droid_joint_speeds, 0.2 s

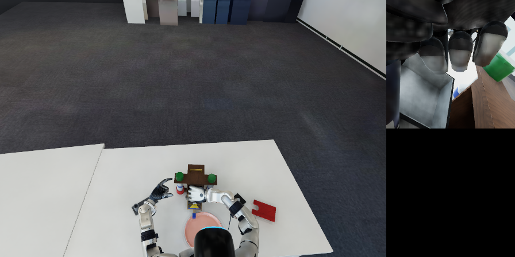R joints -52 -29 44 14 -80 -41 2, 342 24 119, 49 -2 -87, -5 -100 -1, 66, tips -20 -55 127, -19 -140 123, -1 -82 78, 13 -84 73, 29 -89 66. L joints -14 21 19 3 -17 29 -45, 345 139 196, 17 -88 44, 98 9 -19, 74, tips 12 42 135, 11 137 134, 20 80 82, 32 83 75, 44 86 63. Camera -127 66 1125, 68 -3 -73, -1 -100 3

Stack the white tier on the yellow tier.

[0.04, 0.02, 0.05, 0.06, -0.11, 0.05, -0.14, 0.72, 0.000, 0.000, 0.000, 0.000, 0.000, 0.000, 0.000, 0.000, 0.000, 0.000, 0.000, 0.000, 0.000, 0.000, 0.000, 0.00, 0.00, 0.01, 0.01, 0.01, 0.00, -0.01, 0.11, 0.000, 0.000, 0.000, 0.000, 0.000, 0.000, 0.000, 0.000, 0.000, 0.000, 0.000, 0.000, 0.000, 0.000, 0.000]
